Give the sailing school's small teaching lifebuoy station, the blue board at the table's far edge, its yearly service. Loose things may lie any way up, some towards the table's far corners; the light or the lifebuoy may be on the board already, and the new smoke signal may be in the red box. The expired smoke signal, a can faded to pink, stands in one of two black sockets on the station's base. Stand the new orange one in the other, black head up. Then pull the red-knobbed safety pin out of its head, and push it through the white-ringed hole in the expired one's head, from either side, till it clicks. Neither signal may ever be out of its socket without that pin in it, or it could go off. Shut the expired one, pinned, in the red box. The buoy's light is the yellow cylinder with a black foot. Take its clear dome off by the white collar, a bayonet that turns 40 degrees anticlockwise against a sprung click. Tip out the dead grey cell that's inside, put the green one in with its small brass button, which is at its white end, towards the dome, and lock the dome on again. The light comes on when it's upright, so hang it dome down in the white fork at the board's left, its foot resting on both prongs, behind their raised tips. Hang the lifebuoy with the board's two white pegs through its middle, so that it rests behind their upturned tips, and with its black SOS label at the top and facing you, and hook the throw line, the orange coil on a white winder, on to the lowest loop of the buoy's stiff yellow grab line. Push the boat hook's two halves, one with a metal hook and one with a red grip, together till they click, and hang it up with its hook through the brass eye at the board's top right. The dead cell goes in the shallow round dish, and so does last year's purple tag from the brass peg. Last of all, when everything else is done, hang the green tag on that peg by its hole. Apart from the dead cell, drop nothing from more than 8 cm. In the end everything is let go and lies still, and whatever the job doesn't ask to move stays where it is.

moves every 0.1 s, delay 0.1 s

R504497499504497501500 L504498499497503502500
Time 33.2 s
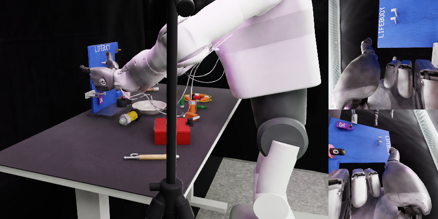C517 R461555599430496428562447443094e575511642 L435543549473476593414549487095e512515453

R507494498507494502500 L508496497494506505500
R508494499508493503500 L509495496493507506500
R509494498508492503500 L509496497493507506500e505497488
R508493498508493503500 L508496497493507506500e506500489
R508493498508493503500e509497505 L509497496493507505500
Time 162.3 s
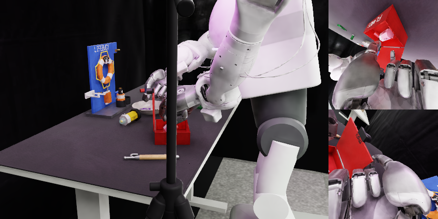C517 R481564507448502415499400498000e555529609 L506579483486585552402497479044e550482413

R500502496497503497500
R500501498e497497500
Re496495501
hold
hold
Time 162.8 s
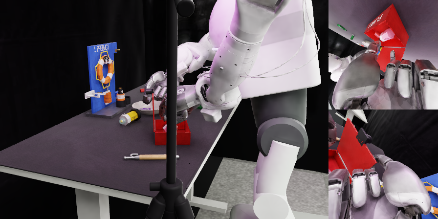C517 R481565506446502416496400501000e555531606 L506579483486585552402497479044e551481412

hold
L499497487499501500505
L499493474498502500505
R502499500501496504500 L491487463494505501500
R505498500501492509500 L483482456490508502500
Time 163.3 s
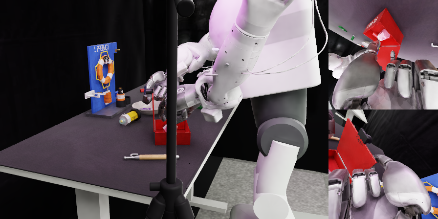C517 R482565505448500415499400500000e555530607 L505576474488587548401496484048e556476412

R507498501502489513500 L468478461487510502500
R508498501502487516500 L457476471486512502500
R509498500502486516500 L450476486484514503500
R509498500503486515500e492484509 L447479498481516504500
R512499501506484511500e489479510 L448484513479518504500
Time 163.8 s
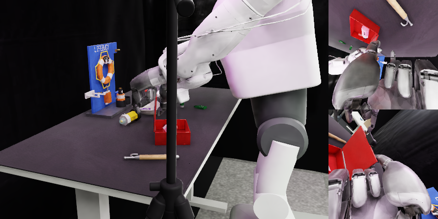C517 R486563505472492404527404500000e553524613 L481564461493597522401490511048e559473412

R515500501508481507500 L451489524479519503500
R524503500506486504500 L457494532480518503500
R531505501503493503500 L462497537480518504500
R528508501502493505500 L470499533483516503500
R522510501503491508500 L476499529486513502500
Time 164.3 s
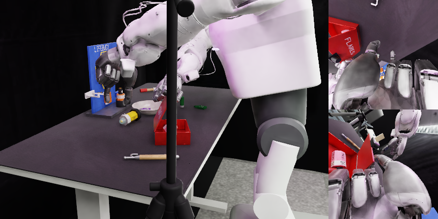C517 R499565505496500400537407499000e551517617 L459561477488598487411495546048e541484416

R515507500504487512500 L483500521489509502500
R509505500504485514500 L487500516492507501500
R511508500503487512500 L494500508496504500500
R515512500503489510500 L499500503
R513512500503489513500
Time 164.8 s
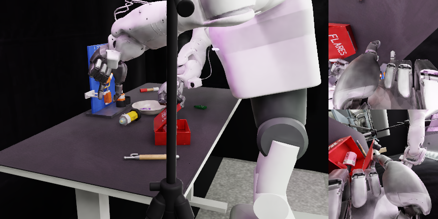C517 R507570505519508402557418505000e549514617 L453561484485596476417500555048e531490421

R510510500503489515500
R507508500503488516500
R506507499504487517500
R506507499505490517500
R506508500506492517500
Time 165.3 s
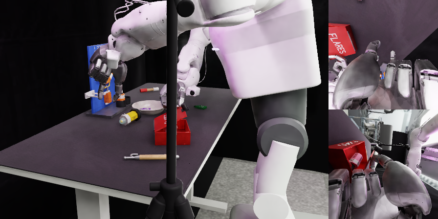C517 R511574504535524410578439514000e546512614 L453561484485596476417500555048e531490421

R506511500509497516500
R506513500511502515500
R506516500507502509500
R506518500502501502500
R504511500
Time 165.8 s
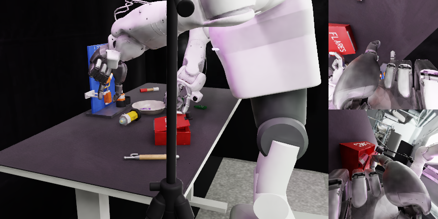C517 R515582504530542414588454508000e544511612 L453561484485596476417500555048e531490421

R501503500
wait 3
R500501500
R500502500
R500503500
R500503500
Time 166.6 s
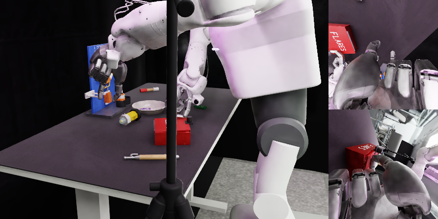C517 R515584504530542414588454508000e545512611 L453561484485596476417500555048e531490421

R500503500
R500503500
R500503500
R500503500
R500500500
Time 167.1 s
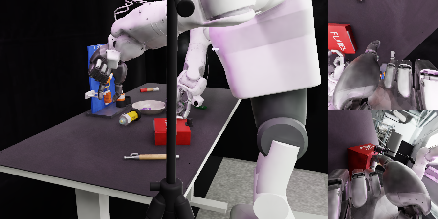C517 R515584504529542414589455508000e545513611 L453561484485596476417500555048e531490421

hold
hold
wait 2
R500488500 L503505513
R500475500 L506509527
R503479515496500496500 L510515542501501499500
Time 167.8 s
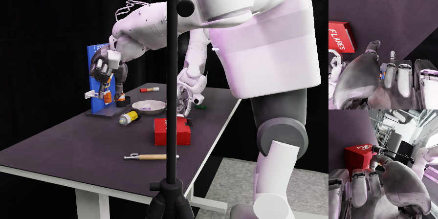C517 R515579504530542414588454508000e546511614 L454562490484596476417500555048e528492425

R509486530492500492500 L512518552
R511494536492501491500 L515519558
R512498537492501492500 L517520560
R510500530494501493500 L517519559
R507500522496501495500 L517518557
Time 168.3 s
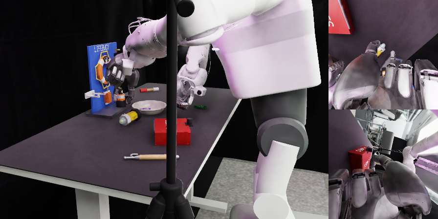C517 R521576521535525410581443515000e552508626 L462572520484596477417500556048e517502438

R504499510498500498500 L516516550
R501500502 L514513542
L508514522
L502516506499500500500
L499510500
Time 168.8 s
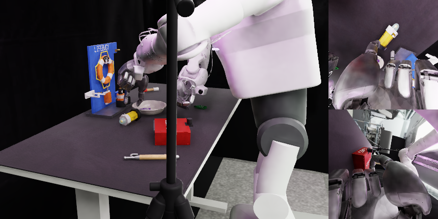C517 R522576524535523409579441516000e555508629 L467581537485596476417501556048e511510451

L500502501
hold
hold
L499510497
L497520495502500500500
L497521496
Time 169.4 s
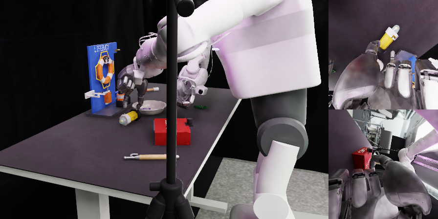C517 R522576524535523409579441516000e555508629 L466586536484596478417500556048e511512452

L498520495
L499515497
L499511498
L499505499
hold
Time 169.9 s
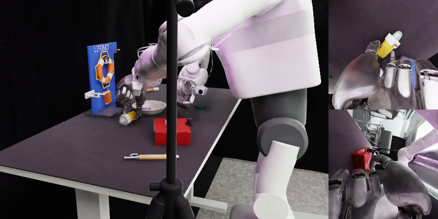C517 R522576524535523409579441516000e555508629 L465593534485596478417500556048e512514453

hold
hold
L501500500500500500460
L501500500500500500460
L500500500500500500470
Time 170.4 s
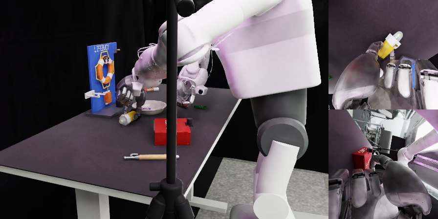C517 R522576524535523409579441516000e555508629 L465593534485596478417500556032e512514453

L500500500500500500471
L500500500500500500471
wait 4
R495494505502501506540 L500489500500499498490
R490488511504502512540 L500477500501498497490
R485482518508503517539 L500478501506491490490
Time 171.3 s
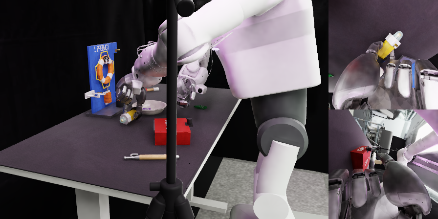C517 R520573526531528409585449513035e556504631 L466588534487597478416502555032e512513452

R481478522510503522521 L503485501510485481490
R479474525511504525508 L505487502511484478490
R479473526511504525500 L507487503512483477490
R479472526511505526500 L508486504512483477490
R480472525511505526500 L509486504512483477490
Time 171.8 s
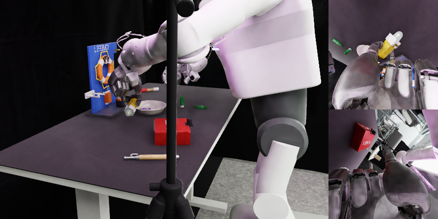C517 R509558539504555417600492500054e559490638 L468580536532595503409529530032e513513449

R481471526511505525500 L509486504512483477490
R481470527511505526500 L509487504512483477490
R481469526511506526500e516485511 L509487505512484477490
R481469526511506526500e519491512 L510487505512484477490
R483472526510506524500 L509486505512484477490
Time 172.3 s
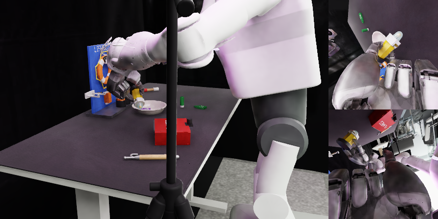C517 R499542553466564431591542494054e565479643 L474573538563568539424563514032e516514447

R486475522510506523500 L508486505512484476490
R491482515509505520500e515508509 L508487505512484476490
R495489510507503516500e518519511 L507487505511484476490e502494492
R492501503504502508500 L507487505511485475490e500491492
R490508494 L505485504512485475490
